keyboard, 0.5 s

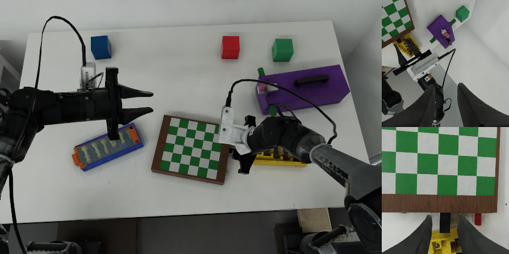R 113 803 254, -30 95 14, 19 -8 98, 29. L -96 595 291, 87 42 27, 7 -64 76, 25. Camera 853, 0 93 37, 100 0 0

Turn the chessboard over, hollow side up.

R> x1 L> s1
